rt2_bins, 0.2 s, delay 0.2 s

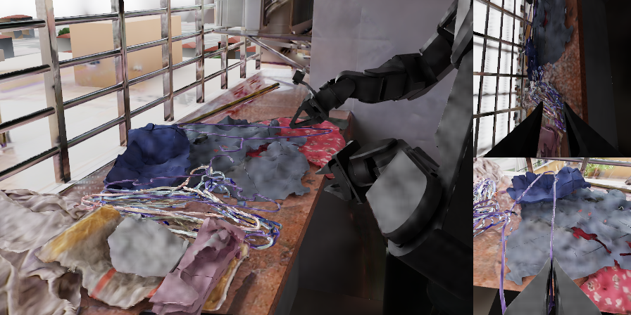R 402 -233 152, 75 9 -66, 14 -99 2, 4. L 263 105 139, 73 -50 -45, -52 1 -85, 33. Camera 132 1018 492, 31 -90 -32, -95 -32 0

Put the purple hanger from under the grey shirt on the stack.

0 133 172 128 121 128 132 255 128 168 132 121 134 136 168
